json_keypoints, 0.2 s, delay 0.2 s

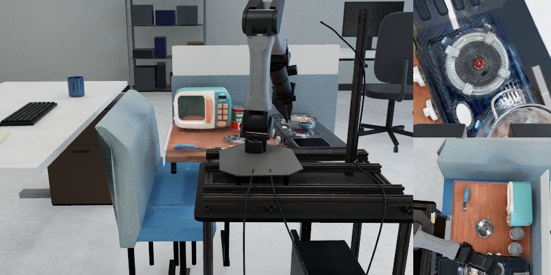R 309 -150 84, 39 -34 -86, -34 -92 20, 6. Camera -1112 144 446, 96 -1 -29, -1 -100 0
{"arm": {"points": [262.1, -109.3, 186.9, 313.0, -137.7, 81.3, 304.2, -161.4, 86.5]}}

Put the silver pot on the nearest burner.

{"arm": {"points": [260.5, -108.6, 188.2, 314.3, -130.4, 81.3, 300.8, -166.9, 89.3]}}
